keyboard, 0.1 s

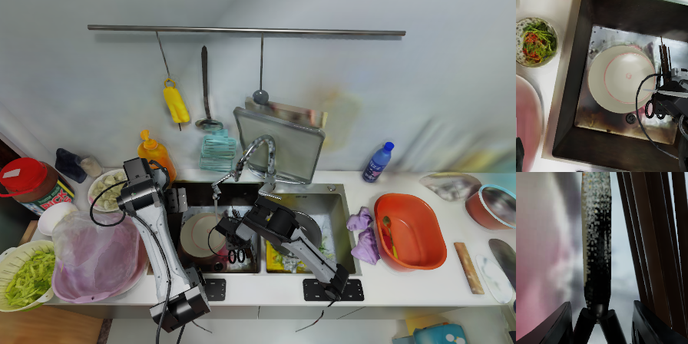R -74 1161 412, -14 97 21, 98 12 13, 40. L -264 729 375, -8 92 39, 98 0 21, 98. Camera 1178, 2 83 56, 100 -2 0

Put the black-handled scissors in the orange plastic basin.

R> w1 x1
